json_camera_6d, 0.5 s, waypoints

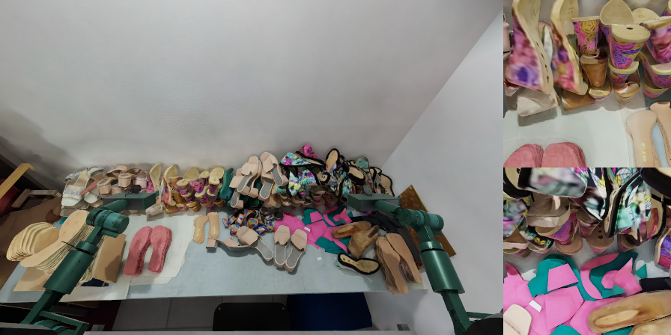R 460 119 905, -1 -10 99, 100 -2 1, 80. L -459 114 905, 1 -11 99, 100 0 -1, 80. Base. Camera 1183, 0 -64 -77
{"right": {"position": [0.460, 0.119, 0.905], "rotation": [-0.023, -0.994, -0.103, 1.000, -0.024, 0.009], "gripper": 0.080}, "left": {"position": [-0.459, 0.114, 0.905], "rotation": [-0.005, -0.993, -0.114, 1.000, -0.004, -0.012], "gripper": 0.080}, "base": [0.000, 0.000, 0.000]}

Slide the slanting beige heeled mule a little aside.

{"right": {"position": [0.460, 0.119, 0.905], "rotation": [-0.024, -0.994, -0.103, 1.000, -0.025, 0.008], "gripper": 0.080}, "left": {"position": [-0.459, 0.114, 0.905], "rotation": [-0.006, -0.993, -0.116, 1.000, -0.005, -0.013], "gripper": 0.080}, "base": [0.025, 0.000, 0.000]}
